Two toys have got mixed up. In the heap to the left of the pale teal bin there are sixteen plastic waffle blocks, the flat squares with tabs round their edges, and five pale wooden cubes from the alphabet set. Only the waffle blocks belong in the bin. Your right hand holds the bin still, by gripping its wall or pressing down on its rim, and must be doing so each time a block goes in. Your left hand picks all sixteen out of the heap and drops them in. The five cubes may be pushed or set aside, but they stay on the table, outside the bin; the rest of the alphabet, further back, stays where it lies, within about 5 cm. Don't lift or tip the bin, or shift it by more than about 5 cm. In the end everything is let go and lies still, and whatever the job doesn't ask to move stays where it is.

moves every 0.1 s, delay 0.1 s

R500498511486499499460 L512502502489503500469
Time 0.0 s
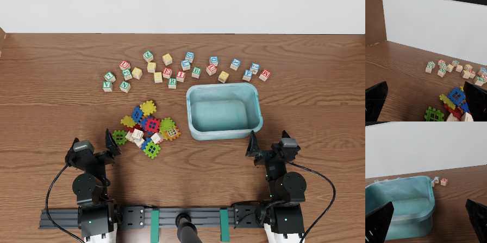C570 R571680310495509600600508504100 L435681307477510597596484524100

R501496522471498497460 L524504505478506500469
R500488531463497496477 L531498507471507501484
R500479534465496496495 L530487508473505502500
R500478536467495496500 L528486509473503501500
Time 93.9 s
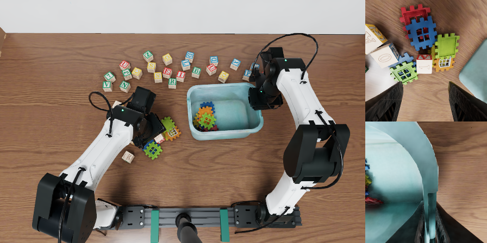C570 R571701338499600498600501507013 L481704314522596515581474553056

L507538501497501500500
L507532499497501501500
L506526499497501501500
L506519499
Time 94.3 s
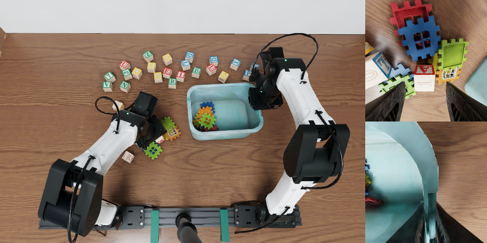C570 R571701338499600498600501507013 L482714316523596515580472553053

L506516498
L505513497
L505511498
L504509497
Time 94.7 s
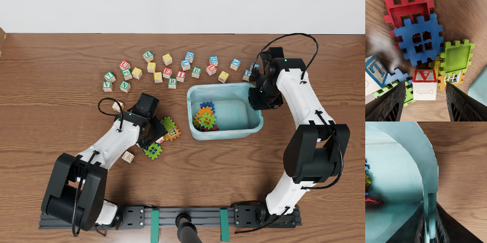C570 R571701338499600498600501507013 L482717316523596515580473553053

L504508498
L504507497
L505507498
L505507498
L503505498
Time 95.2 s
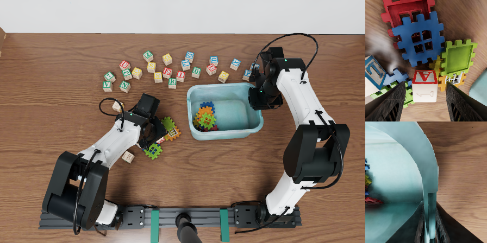C570 R571701338499600498600501507013 L483718316523596514581473553053

L501502499
hold
hold
L501501501500500500471
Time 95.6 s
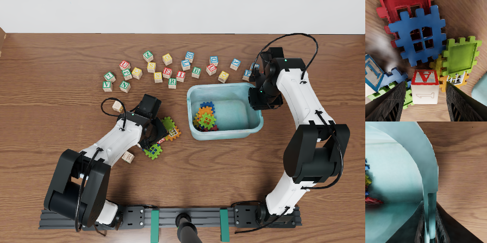C570 R571701338499600498600501507013 L483719316523597513581474552053

L501502501500500500471
L500500500500500500486
L499498500500500500494
L500485499500500500494
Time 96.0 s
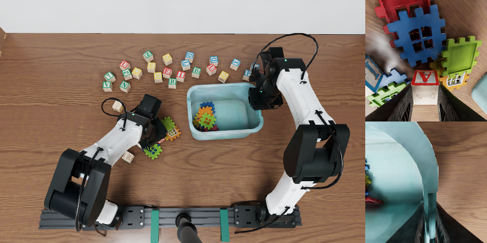C570 R571701338499600498600501507013 L484719316523597513581474552030

L500471498500500500494
L505463485500500503504
L512458477502500504500
L516469463499500511500
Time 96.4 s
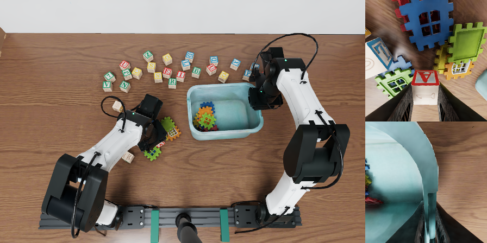C570 R571701338499600498600501507013 L484714309520598506583480552030

L515483455495498518500
L512496458496496517500
L510503466499493512500
L505512477502492507500
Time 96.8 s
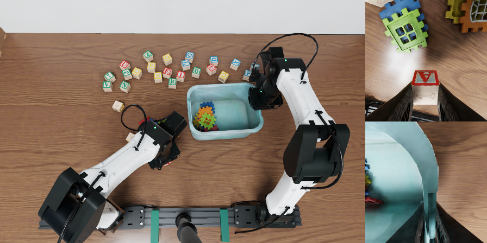C570 R571701338499600498600501507013 L491711292505600497587497549030

L499521480501493505500
L496521489501494504500
L496517495501496503500
L496510499501497502500
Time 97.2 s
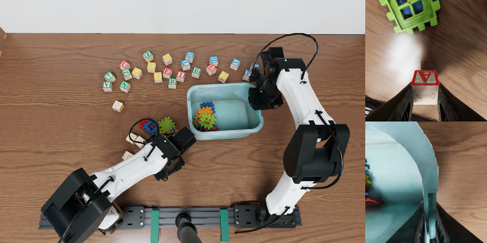C570 R571701338499600498600501507013 L492717285501600497585501552030

L495504500
L496500501
L497500502
L497500502
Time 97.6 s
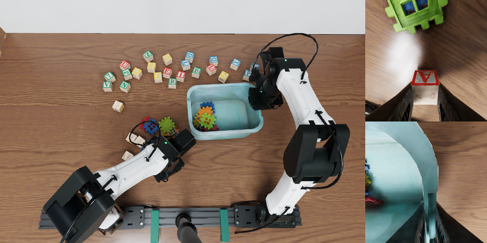C570 R571701338499600498600501507013 L492719285500600497584501554030

L497500502
L497499501
L498499501
hold
hold
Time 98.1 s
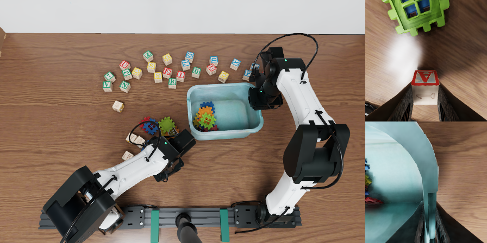C570 R571701338499600498600501507013 L491719285499600497584502554030

hold
hold
L500487500501500500540
L500476501501500500540
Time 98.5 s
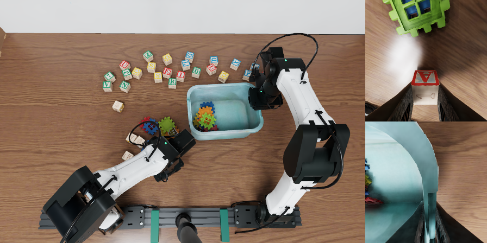C570 R571701338499600498600501507013 L491719285499600497584502554038

L501456514501500499522
L505441531503501497500
L503444556500500493500
L497455572495500490500
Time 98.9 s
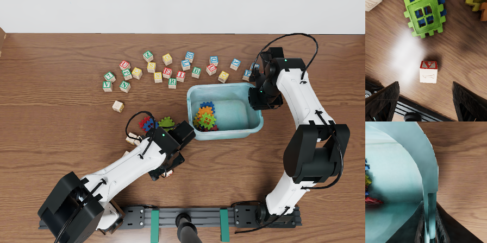C570 R571701338499600498600501507013 L489706289497600496583505556069

L494469580487500487500
L495476578481502483500
L498477579485503479500
L500476581492503477500
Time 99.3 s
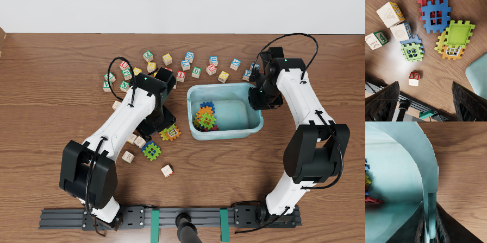C570 R571701338499600498600501507013 L484694315506598482578507563069

L507501563496504482500
L512528545497505488500
L515542516494504494500
L515542502494503497500
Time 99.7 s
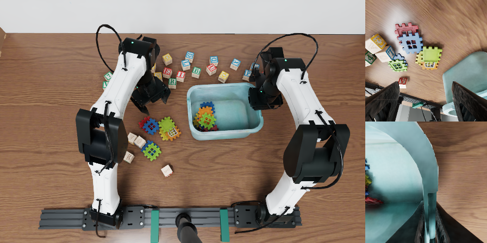C570 R571701338499600498600501507013 L483696334518595476578501562069

L512525496496502497500
L509514494495502497500
L507508498497501497500
L506508499497501497500
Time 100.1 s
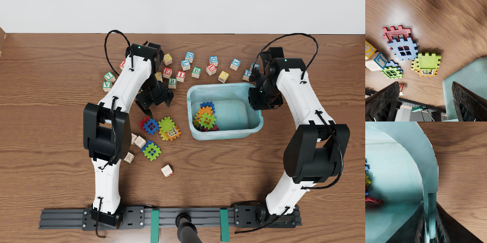C570 R571701338499600498600501507013 L485702334518595473579502561069

L506508499497501498500
L506507499497501498500
L505506500498501498500
L504502501
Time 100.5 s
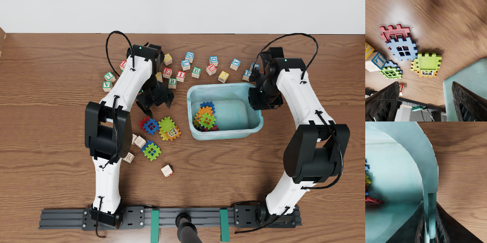C570 R571701338499600498600501507013 L485704334519594471579503561069

L503499502
L502499501
L501499502
L500499502
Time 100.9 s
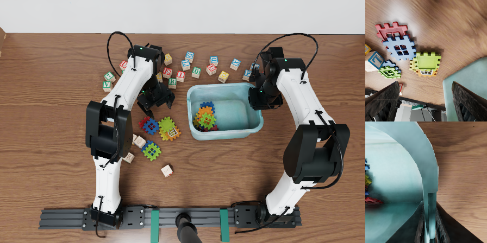C570 R571701338499600498600501507013 L486705334520593470580502560069

L500499502
L500499502
hold
hold
hold
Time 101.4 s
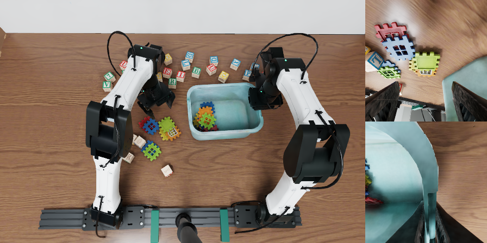C570 R571701338499600498600501507013 L486704334520593471580502560069

hold
L501514499
L504527498500499500500
L504535490
L504536481495499502500
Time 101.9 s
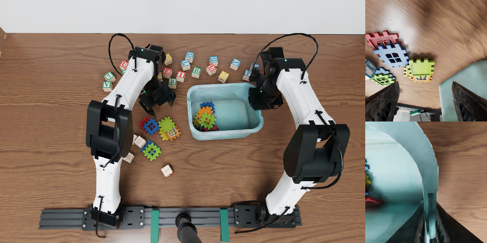C570 R571701338499600498600501507013 L488709336521594475580498560069

L503529482495498502500
L502523483495498501500
L501516487496498501500
L500514488496498501500
